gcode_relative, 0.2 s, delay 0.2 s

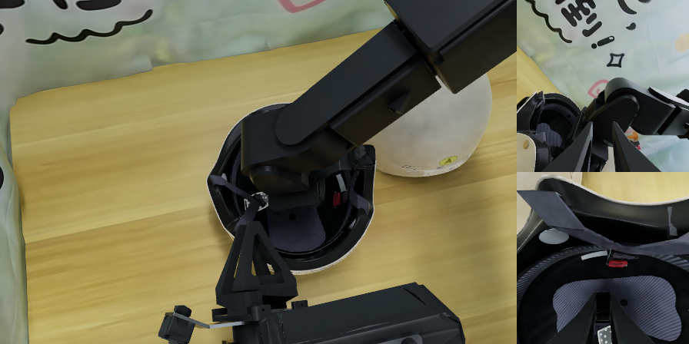R 284 -69 97, -8 -39 -92, -98 20 0, 13. L 211 35 228, 99 -10 5, -9 -48 87, 19. Camera 120 45 726, 30 -6 -95, -21 -98 0

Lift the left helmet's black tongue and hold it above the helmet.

T1 G91 G1 X1.7 Y4.8 Z23.4 A3.1 B-1.2 C3.4 S0.0
T2 G91 G1 X0.4 Y-1.1 Z-1.0 A-3.1 B0.7 C-0.5 S19.2
